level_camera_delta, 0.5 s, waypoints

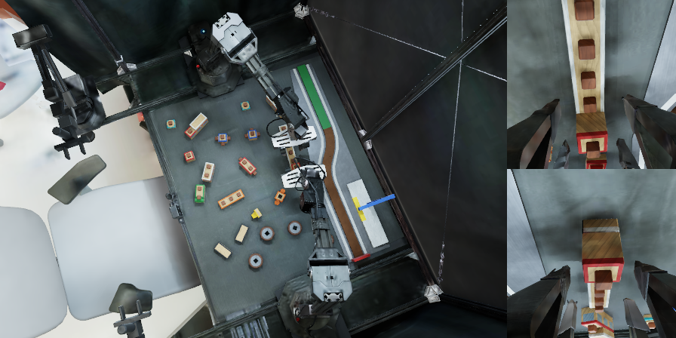R 166 1298 263, -10 92 37, -97 0 -25, 49. L 149 1294 326, 4 99 -14, 97 -1 25, 50. Camera 1349, 1 98 20, 100 -1 0

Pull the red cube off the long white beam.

R499518507499500500499 L500540495501500501499
